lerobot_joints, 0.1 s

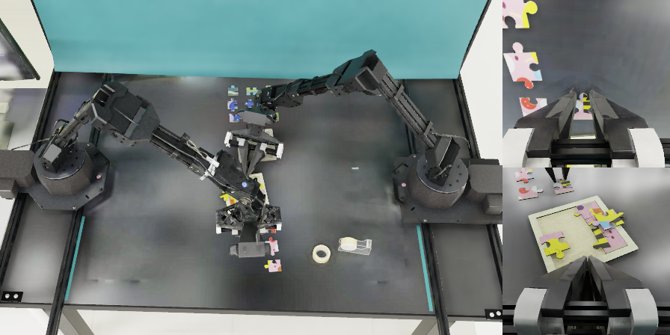R joints -28 50 -6 -117 -84 45, 41 10 15, -89 21 -41, 22 97 1, 0. L joints -17 37 -6 1 61 67, -138 0 13, 1 1 -100, -10 99 1, 12. Camera -773 -23 1254, 56 1 -83, 3 -100 0
{"right_j1.pos": -28.2, "right_j2.pos": 49.5, "right_j3.pos": -6.4, "right_j4.pos": -116.9, "right_j5.pos": -83.6, "right_j6.pos": 44.9, "right_grip.pos": 0, "left_j1.pos": -17.3, "left_j2.pos": 36.6, "left_j3.pos": -6.3, "left_j4.pos": 0.6, "left_j5.pos": 60.5, "left_j6.pos": 66.8, "left_grip.pos": 20}

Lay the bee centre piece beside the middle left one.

{"right_j1.pos": -28.3, "right_j2.pos": 50.0, "right_j3.pos": -6.3, "right_j4.pos": -117.9, "right_j5.pos": -82.6, "right_j6.pos": 45.4, "right_grip.pos": 0, "left_j1.pos": -15.9, "left_j2.pos": 33.2, "left_j3.pos": -4.5, "left_j4.pos": 0.7, "left_j5.pos": 61.4, "left_j6.pos": 67.3, "left_grip.pos": 21}
